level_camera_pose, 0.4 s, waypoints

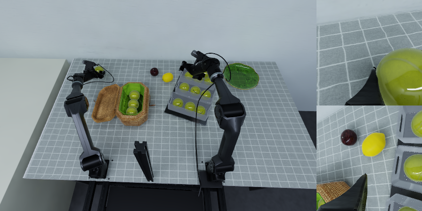R 164 730 666, -31 81 49, 87 45 -19, 91. L -428 882 821, 26 56 79, 95 -1 -30, 61. Camera 934, -1 86 52, 100 1 0
R541682417469581549587545481091 L393720455526556579595499470061

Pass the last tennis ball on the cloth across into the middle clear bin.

R510674397422559523557581488092 L419702437540555573589494455030
